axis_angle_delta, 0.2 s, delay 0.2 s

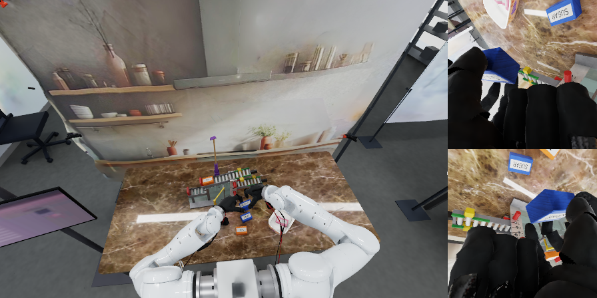R 394 -129 248, -28 57 -77, -95 -3 31, 54, tips -9 -106 214, 4 -180 200, -24 -127 100, -12 -129 91, 9 -120 82. L 383 -78 220, -11 -91 -41, 95 3 -32, 39, tips -31 117 205, -18 163 198, -28 125 101, -16 122 93, 2 118 86. Camera -85 28 1237, 66 -3 -75, -7 -100 -2

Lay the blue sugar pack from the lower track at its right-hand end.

right position: -0.3 0.2 -0.7; rotation: 0.17 -0.06 -0.98 0.4; gripper: 0.0; thumb: 1.1 -1.0 -0.3; index: 0.7 1.1 -0.5; little: 0.0 0.0 0.0
left position: 0.0 0.0 0.0; gripper: 0.0; thumb: 0.0 0.0 0.0; index: 0.0 0.0 0.0; middle: 0.0 0.0 0.0
